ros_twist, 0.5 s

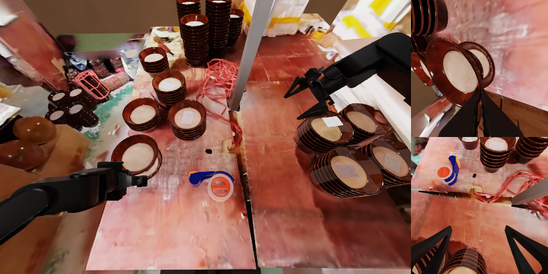R 556 -284 229, -9 60 -79, 99 14 0, 99. L 340 287 138, 44 -1 -90, -90 0 -44, 5. Base. Camera 217 28 599, 50 0 -87, 0 -100 0

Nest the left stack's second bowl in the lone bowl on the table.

right_twist: {linear: {x: 0.000, y: 0.000, z: 0.000}, angular: {x: 0.00, y: 0.00, z: 0.00}}
right_gripper: {position: 0.099}
left_twist: {linear: {x: 0.001, y: 0.009, z: -0.037}, angular: {x: -0.04, y: -0.08, z: -0.03}}
left_gripper: {position: 0.000}
cmd_vel: {linear: {x: 0.000, y: 0.000}, angular: {z: 0.000}}
